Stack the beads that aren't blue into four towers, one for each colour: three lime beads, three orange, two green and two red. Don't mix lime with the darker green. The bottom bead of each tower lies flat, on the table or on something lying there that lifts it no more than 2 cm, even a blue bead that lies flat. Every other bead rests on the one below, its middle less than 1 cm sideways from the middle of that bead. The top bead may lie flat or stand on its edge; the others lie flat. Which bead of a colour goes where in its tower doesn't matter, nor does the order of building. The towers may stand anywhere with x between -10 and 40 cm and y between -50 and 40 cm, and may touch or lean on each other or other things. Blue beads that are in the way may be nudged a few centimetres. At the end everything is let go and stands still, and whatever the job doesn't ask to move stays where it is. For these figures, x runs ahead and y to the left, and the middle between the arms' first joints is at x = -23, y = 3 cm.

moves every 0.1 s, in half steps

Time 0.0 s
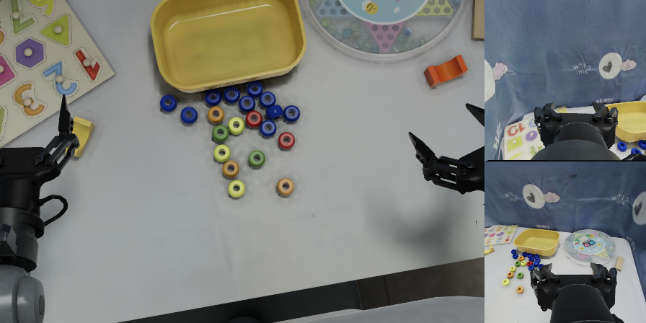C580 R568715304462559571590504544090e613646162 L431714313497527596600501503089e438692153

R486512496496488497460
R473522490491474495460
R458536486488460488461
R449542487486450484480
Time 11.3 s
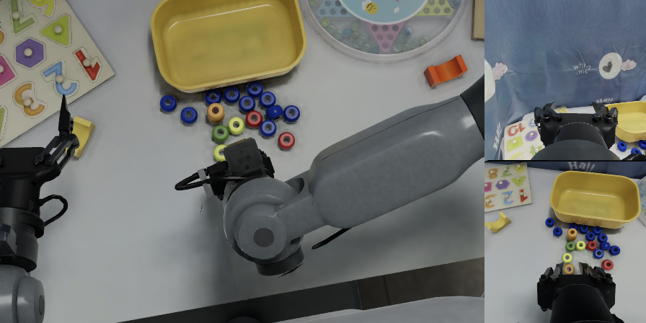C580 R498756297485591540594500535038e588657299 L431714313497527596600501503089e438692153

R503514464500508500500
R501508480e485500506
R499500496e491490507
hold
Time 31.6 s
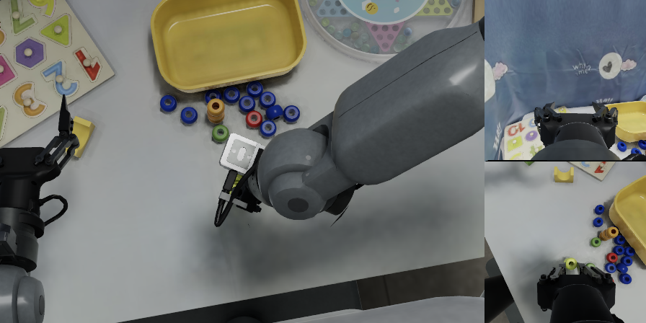C580 R500754288476597510535499594027e580619308 L431714313497527596600501503089e438692153

R500504498
hold
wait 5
R500500500498500500516
R500500500500500500516
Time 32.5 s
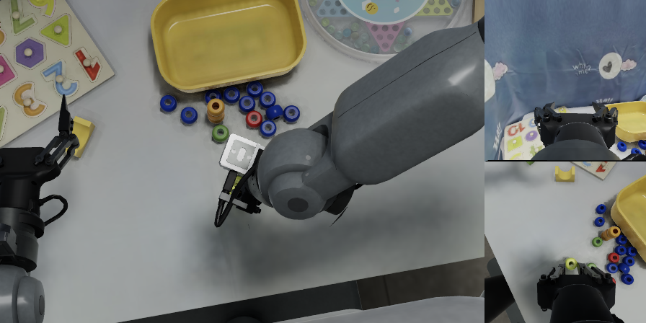C580 R500754287476597509535500594033e580620308 L431714313497527596600501503089e438692153

R500500502500500500513
hold
hold
hold
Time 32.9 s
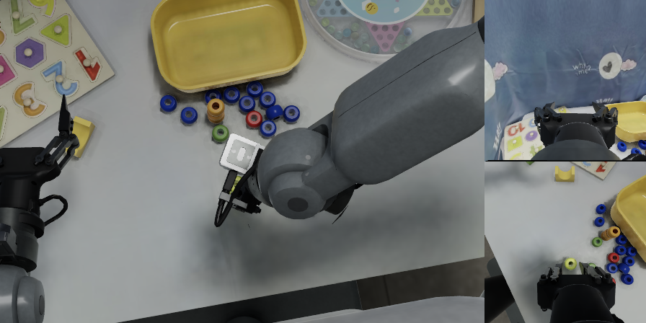C580 R500754287476597509535500594041e580619308 L431714313497527596600501503089e438692153

hold
R500472502
R500446500
R488460529502516502500
R482490554502532502500
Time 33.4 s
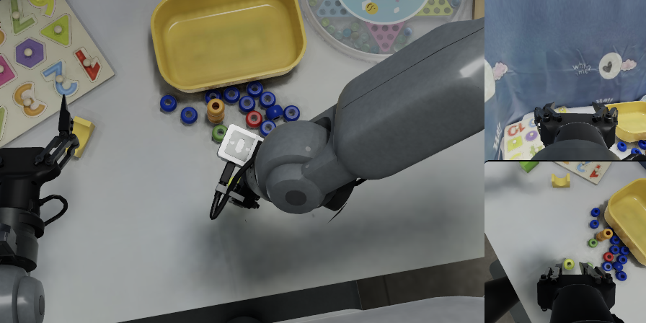C580 R500748290477597510542501591041e582616308 L431714313497527596600501503089e438692153

R480516570502542500500
R480528570500546500500
R477532563500544500500
R477532559500540500500
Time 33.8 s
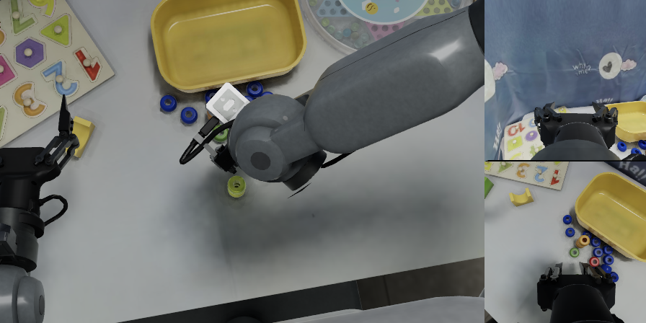C580 R497753304482597517569500573041e579622309 L431714313497527596600501503089e438692153

R482528542500530500500
R488524529500522500500
R492516511500510500500
R496506501
